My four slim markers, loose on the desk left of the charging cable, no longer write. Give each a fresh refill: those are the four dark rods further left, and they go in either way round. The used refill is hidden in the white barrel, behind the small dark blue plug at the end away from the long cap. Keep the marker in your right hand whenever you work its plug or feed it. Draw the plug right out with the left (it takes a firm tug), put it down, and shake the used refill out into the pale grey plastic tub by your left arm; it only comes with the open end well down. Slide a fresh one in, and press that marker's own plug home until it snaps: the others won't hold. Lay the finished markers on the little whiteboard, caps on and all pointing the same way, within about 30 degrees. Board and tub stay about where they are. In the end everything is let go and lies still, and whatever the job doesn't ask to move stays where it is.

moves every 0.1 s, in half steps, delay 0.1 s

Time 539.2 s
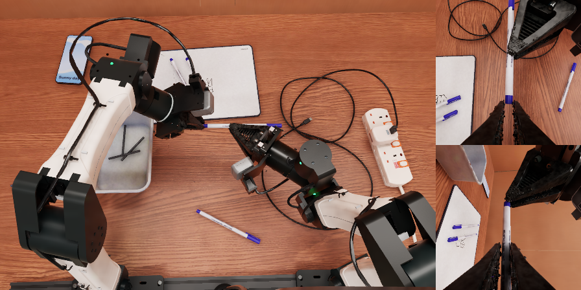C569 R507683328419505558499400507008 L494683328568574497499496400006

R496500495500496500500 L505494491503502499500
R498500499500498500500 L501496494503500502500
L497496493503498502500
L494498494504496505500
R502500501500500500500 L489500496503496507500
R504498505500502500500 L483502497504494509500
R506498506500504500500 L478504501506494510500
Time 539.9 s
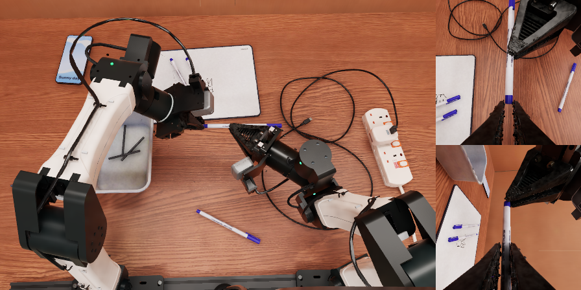C569 R507683328419505558499400508008 L494683328567574497500496400007

R504498505 L479504499506494510500
R502498504 L479502499506494510500
R502496504 L479502499506494510500
R502496504 L479502499506494510500
R502496504 L479502499507494511500
R502496504 L479502499507494511500
R502496504 L480502502506496510500
R506496506 L484502504504496509500
R508496507 L488502505504498509500
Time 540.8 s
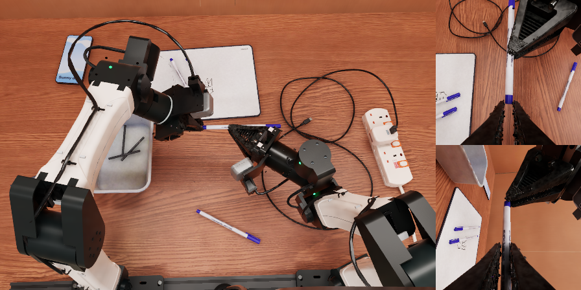C569 R507683327418505557499400508008 L493683328567575498501497400007

R506496506 L491504504503498507500
R508496507 L491504504503498507500
R508498507 L491504504
R506498506 L492504502
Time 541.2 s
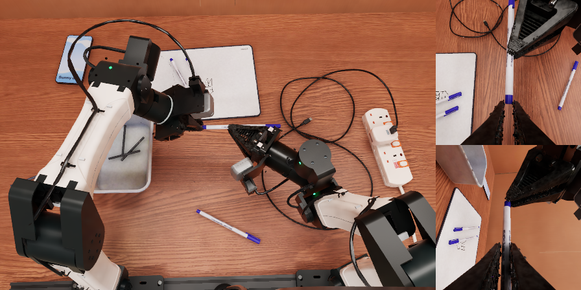C569 R507683327418505557500400508008 L493682328566575499501498400007

R506500506 L493504503
R508500507 L493506503
R503500502503502499500 L501502498498500499500
R497500498503498499500 L509498496498502496500
L509498496498502496518
L507498497498502496518
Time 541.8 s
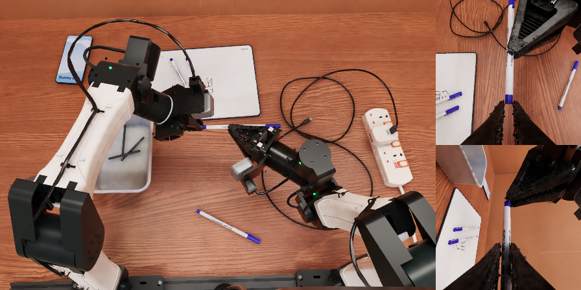C569 R507683327418505557499400508008 L493682328565576500501499400010

R498500496 L509498496498502496510
R492500490500494500500 L512496495495504492500
R492500490500492500500 L515496495496504491500
R492500490500494500500 L516494496497504489500
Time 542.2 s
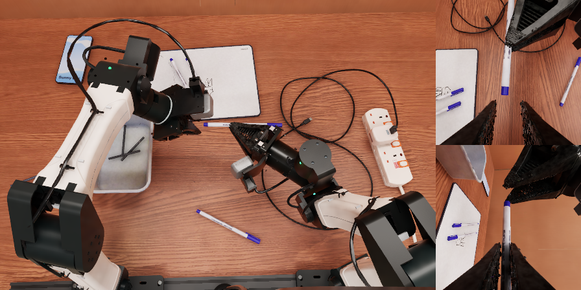C569 R508683328419505559499400507008 L492683328563578501502499400023

R492500490500494500500 L505496496496502491500
R493500491 L493498496498500492500
R494502499496498502500 L464502495498496496500
R494504506492502505500 L439504489498492499500
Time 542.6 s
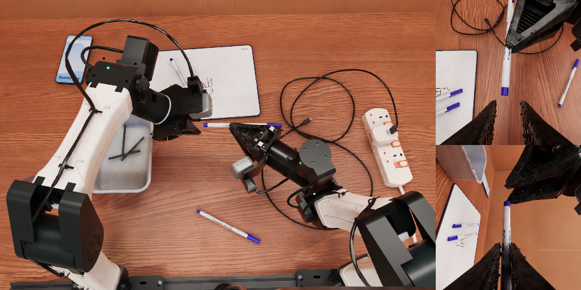C569 R507683328419505558499400507008 L491682328564577500503498400023

R491510523482508510500 L433504488501492498500
R489510538475516518500 L439502489503494499500
R484506554469522526500 L459504490
R487504562467528529500 L475504492501500498500
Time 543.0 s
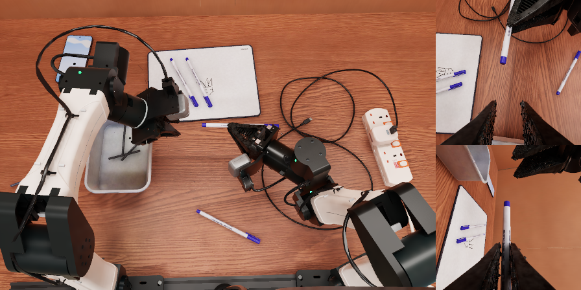C569 R506687330420509560502401517008 L480683327564577505510498401023

R489504566463532531500 L489504491
R490506568462534533500 L495502492
R491508569460534532500 L501502494
R492512568460534532500 L501502494
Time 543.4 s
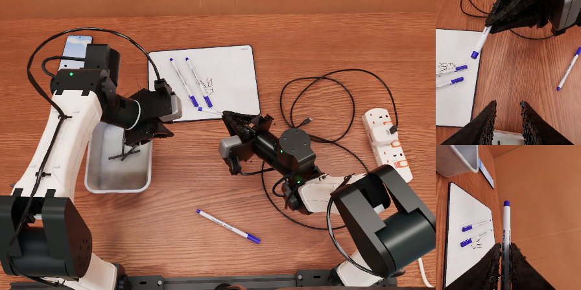C569 R504690339428511568516407533008 L477683327563577506510499401023

R491510567460534532500 L501502494
R489510566462534533500 L501502494
R489508566462534533500 L503502495
R492508565462534533500 L502500497
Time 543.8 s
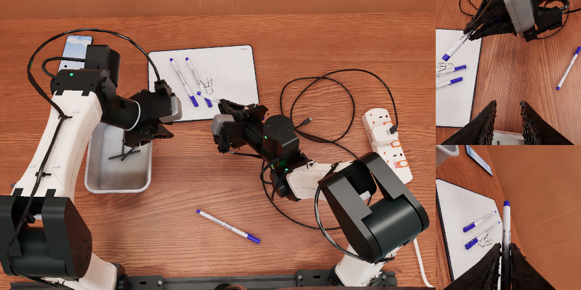C569 R502694349437519575533419548008 L477683326564577505510498400023

R490508564463534534500
R488506563463534534500
R487508562463534534500
R487506562465534535500
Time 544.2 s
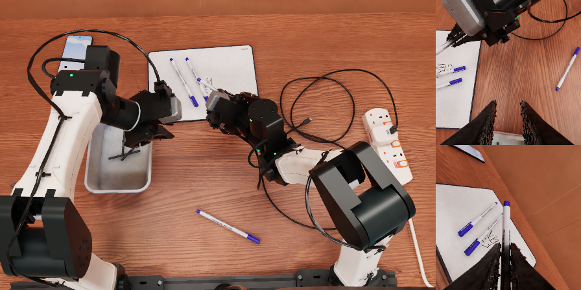C569 R500699358446529579549435558008 L477683326564576505509498400023

R486506564465534535500
R487508562465534535500
R485506561465534535500
R485506561466534533500
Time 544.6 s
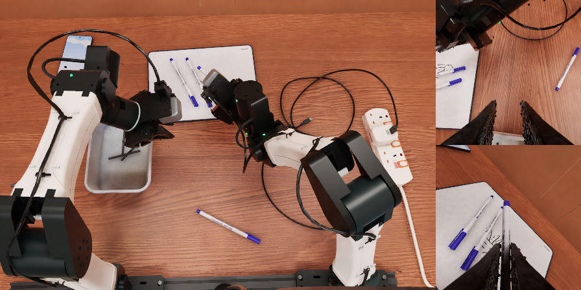C569 R499703367454540579566455560008 L477683326564576505509498400023

R484504562468534534500
R486504564468536534500
R489506561469534533500
R490508559473534530500
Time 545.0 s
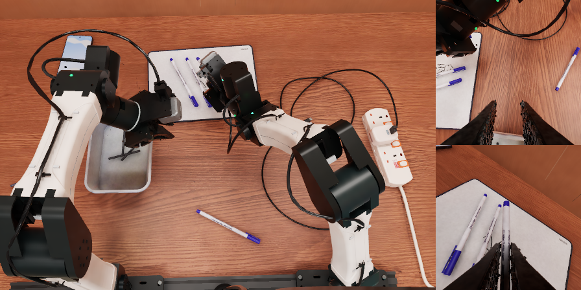C569 R496707375460551576578476557008 L477683326564576505509498400023

R493510551477530526500
R497512547481526524500
R502526540483524520500
R501536538487520518500
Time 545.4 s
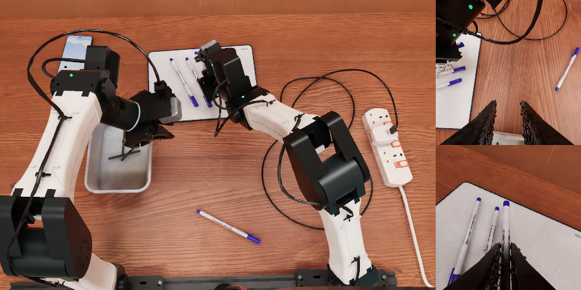C569 R493710381463558573586492550008 L477683326564576505509498400023

R503530527492516514500
R503530518495512509500
R503522514499508506500
R502518515501506505500
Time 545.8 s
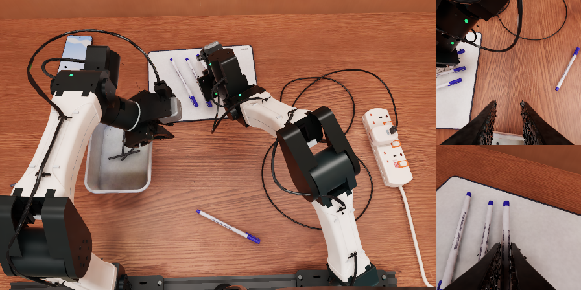C569 R493717383465561571589499545008 L477683326564576505509498400023

R502514515502506504500
R503516514502506504500
R505516512502506504500
R506516510501506503500
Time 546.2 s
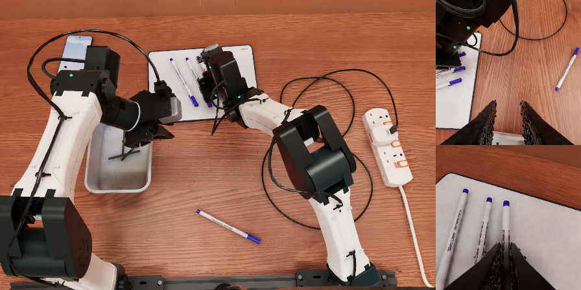C569 R493720384465560572590499544008 L477683326564576505509498400023

R507514509
R507518509
R507518509
R507516509
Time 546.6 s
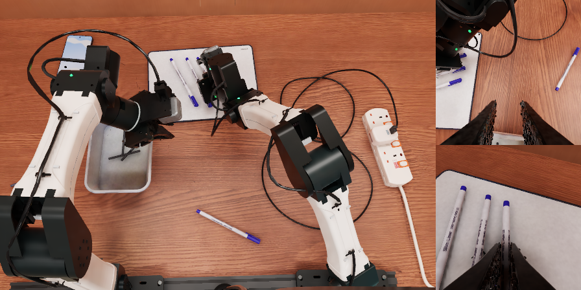C569 R493722384465560572590500544008 L477683326564576505509498400023

R508512507
R506508506
R508506507
R506508506
R508508507
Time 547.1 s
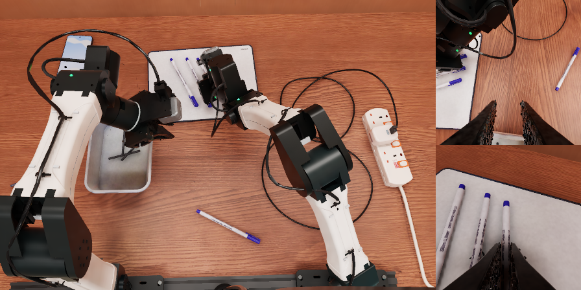C569 R493723384465560572590500544008 L477683326564576505509498400023

R508508507
R507504504
R505504503
R505504503
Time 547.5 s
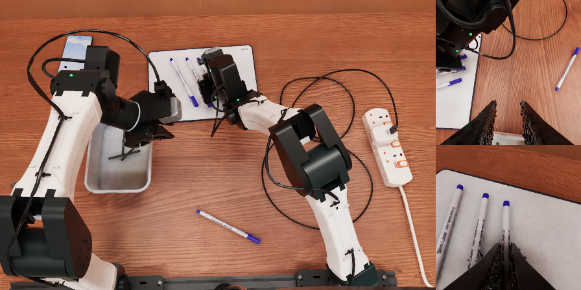C569 R493723385465559572590501543008 L477683326564576505509498400023

R503502502
R503502502
hold
hold
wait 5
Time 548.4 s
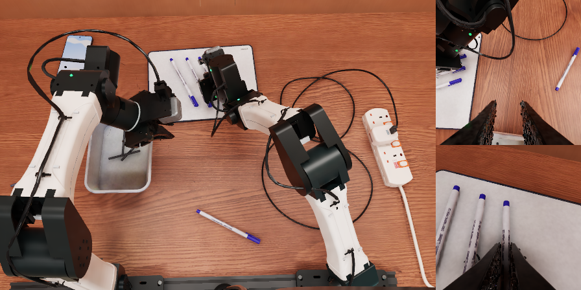C569 R493723385466559573591500542008 L477683326564576505509498400023

R498502499500498500521
R498502499500498500521
R498498499500498500512
R493498496
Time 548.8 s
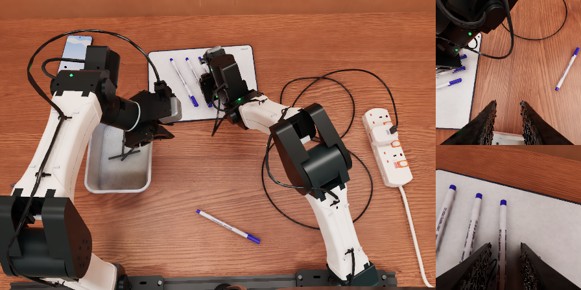C569 R494724386467559573591500541028 L477683326564576505509498400023

R493498496
R493498496
R492484498503498502500
R492468498505498503500
R492428502512498507500
R491386507519498511500
R491344495529498515500
R492352493527498514500
R494342483529498515500
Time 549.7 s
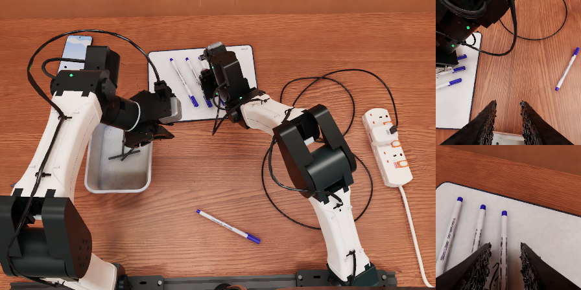C569 R494715386465554576591501541028 L477683326564576505509498400023

R497380454518492509500
R502406427508484502500
R496420428506482501500
R493432421504480500500
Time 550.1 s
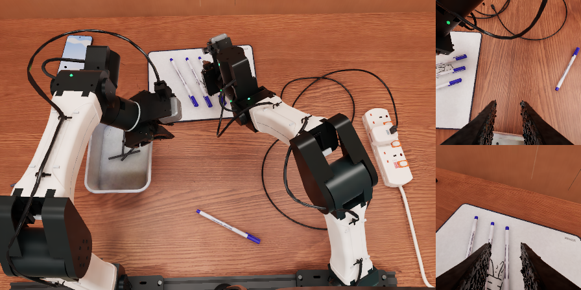C569 R496702381462549579590501543028 L477683326564576505509498400023

R493446410503478499500
R492458412501478498500
R492456412503478499500
R495456406503478499500
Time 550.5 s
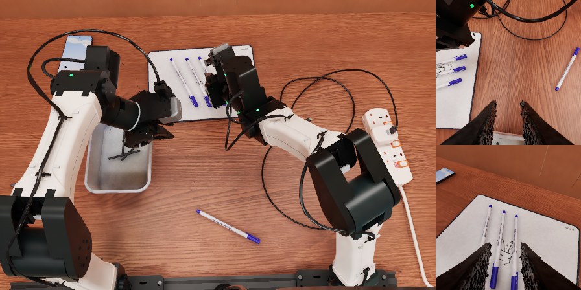C569 R497698370457551575587500550028 L477683326564576505509498400023

R496458414503480499500
R495460411504478500500
R495466406504478500500
R497472412503480499500
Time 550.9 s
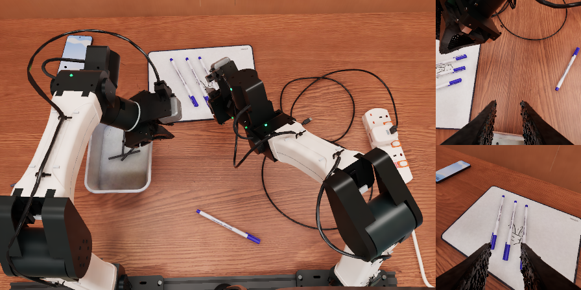C569 R497696358453553570583499556028 L477683326564576505509498400023

R496474409502478501500
R500476407500478500500
R501482396501476498500
R497482396503476499500
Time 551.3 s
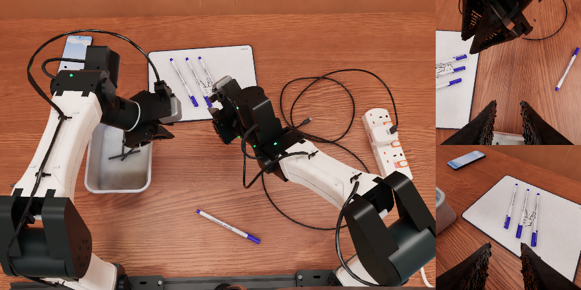C569 R499695345448556565578499563028 L477683326564576505509498400023

R498488394501476498500
R501494396500476500500
R500492421502480501500
R500496421500480500500
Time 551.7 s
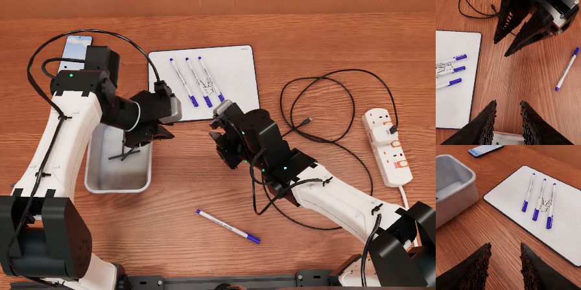C569 R499695330443558558571499570028 L477683326564576505509498400023

R501502412500480500500
R503506397498478499500
R501500419500482500500
R502504422502482501500
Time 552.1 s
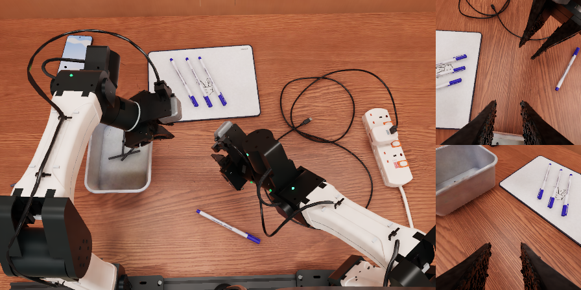C569 R500697318440561552565499576028 L477683326564576505509498400023

R503512416500480500500
R506520404498478499500
R503512425500482500500
R504514426500484500500
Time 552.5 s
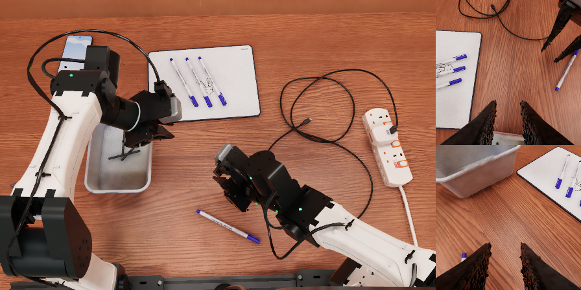C569 R501700306437563546559499581028 L477683326564576505509498400023

R506522420498482499500
R510530408497482498500
R509522433498486499500
R510526441500490500500
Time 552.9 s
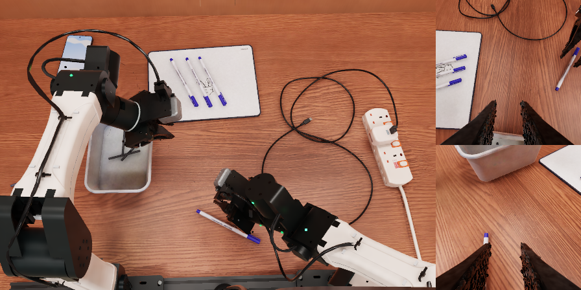C569 R501704294434565538550500587028 L477683326564576505509498400023

R510532443500492500500
R511536442497492501500
R508534463
R505530480
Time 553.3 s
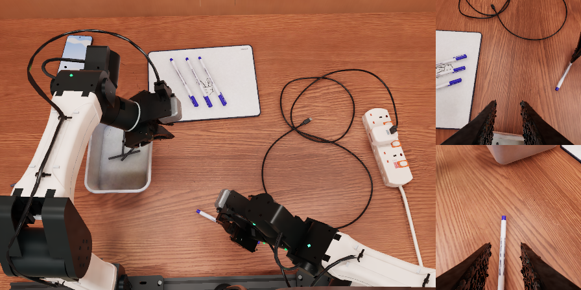C569 R502709285433567532544500590028 L477683326564576505509498400023

R507532488501500503500
R510536487
R510530487
R510524487
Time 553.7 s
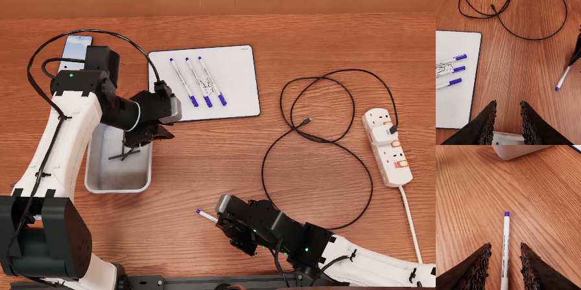C569 R502714284432566533543500590028 L477683326564576505509498400023

R509520489
R508522491
R508522491
R509520489
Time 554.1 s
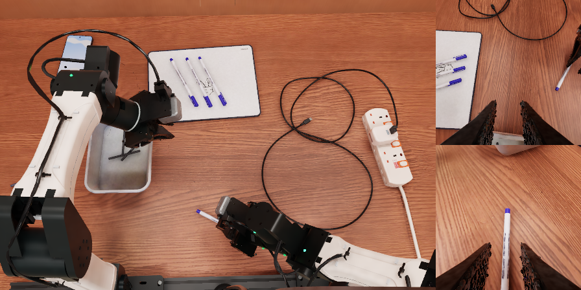C569 R502716284432566533543500590028 L477683326564576505509498400023

R508512491
R507506492
R507504492
R507504492
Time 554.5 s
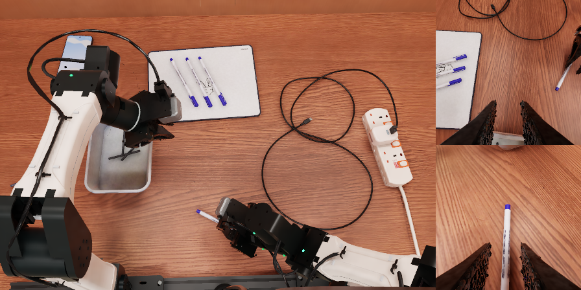C569 R502718284433567532543500590028 L477683326564576505509498400023

R507504492
R506502494
R502496497
R498494499
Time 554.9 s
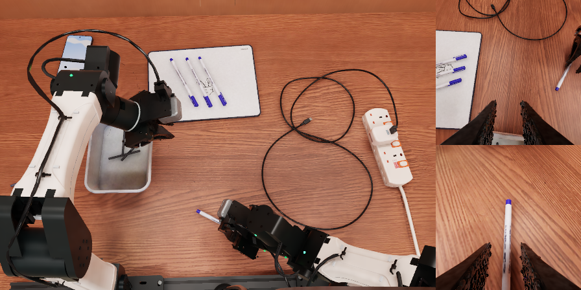C569 R503719283433567532543500590028 L477683326564576505509498400023

R498494499
hold
hold
hold
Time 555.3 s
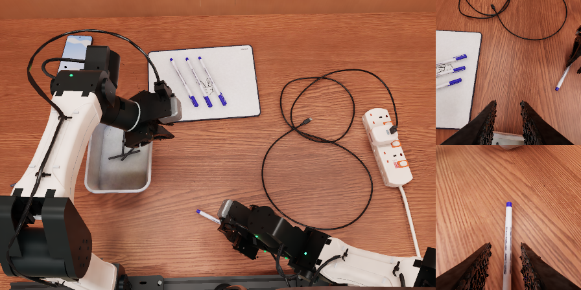C569 R503718283432566533544500590028 L477683326564576505509498400023

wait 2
R495512504
R491520507500504500500
R494526506
R501530503497504493500
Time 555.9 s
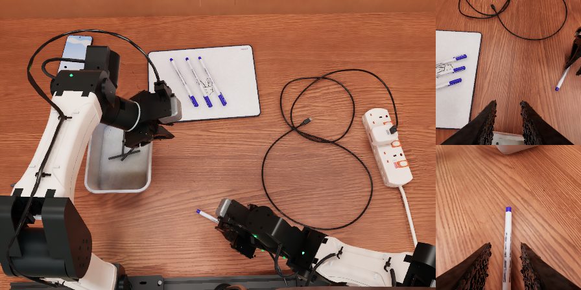C569 R501719283431564534544500590028 L477683326564576505509498400023

R500526504498504496500
R498526503
R499526502
R503526499498502496500
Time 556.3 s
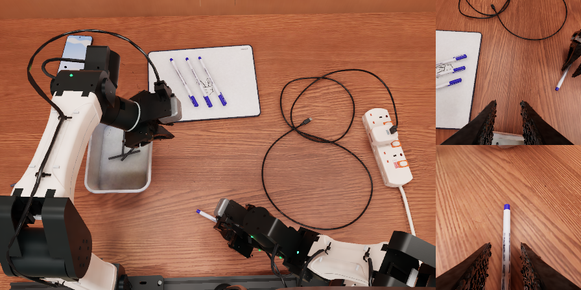C569 R501722284432564535545500589028 L477683326564576505509498400023

R503526499
R504524498
R505520499497500493500
R505512499
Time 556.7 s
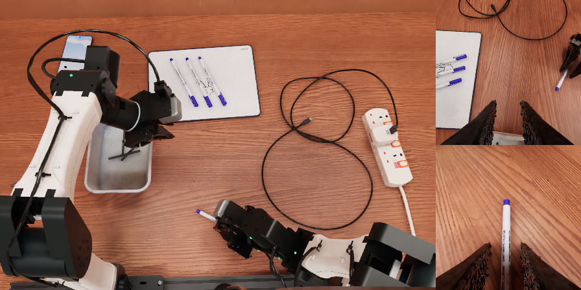C569 R501724284432565535546500589028 L477683326564576505509498400023

R502508501
R500506500
R502506501
R502506501
R500506500
R500506500
R500504500
R502504501
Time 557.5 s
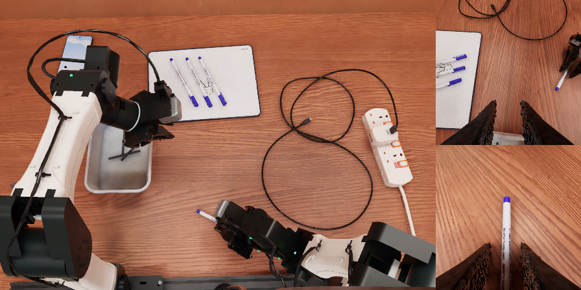C569 R501725284433565535546500589028 L477683326564576505509498400023

R502504501
R502504501
R500504500
R500504500500500500495
R502504501500500500495
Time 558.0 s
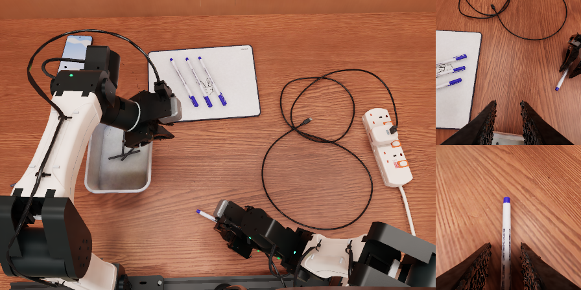C569 R501725284433566534546500589027 L477683326564576505509498400023

R502506501499500497490
R504506500499502497490
R503504502501502498490
R505504503501502498492
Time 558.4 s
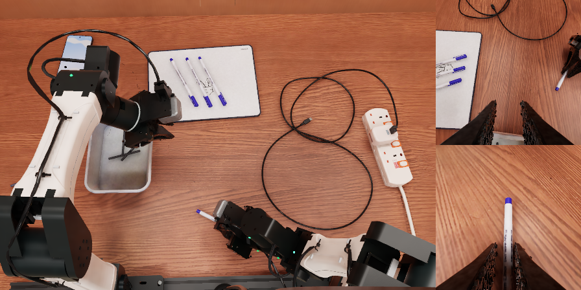C569 R500725284432565534545501589014 L477683326564576505509498400023

R505506503501502498494
R505506503501502498495
R505506503501502498495
R506506501501502498495
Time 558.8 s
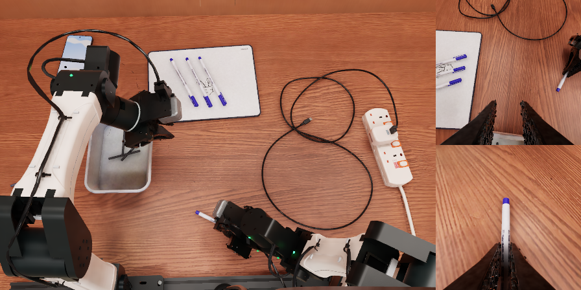C569 R500725284432565533545501589008 L477683326564576505509498400023

R500492504502502501505
R495480509504502505500
R482454519511502516500
R471428529520502526500
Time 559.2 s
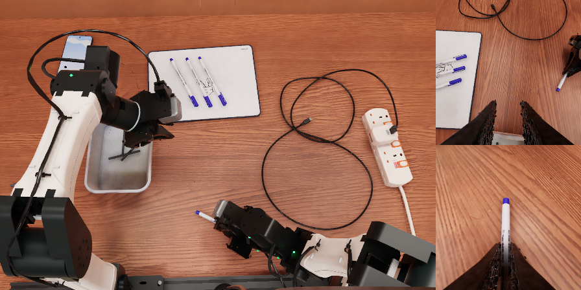C569 R500725284432566534545501589008 L477683326564576505509498400023

R468424527519500527500
R475422539530496516500
R481422547541492506500
R485416556553488501500
